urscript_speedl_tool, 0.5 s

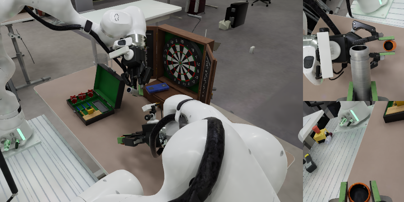R -105 632 646, -89 36 29, 43 42 80, 28. L -52 496 753, 5 67 -74, -88 38 28, 22. Camera 720, 0 58 82, 100 0 0

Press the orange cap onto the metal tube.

speedl(in_tool([0.087, -0.043, -0.017, 0.34, 0.16, 0.61]), a=5) # right
rq_move(255) # right
speedl(in_tool([-0.006, 0.012, -0.027, -0.09, -0.33, 0.29]), a=5) # left
rq_move(255) # left
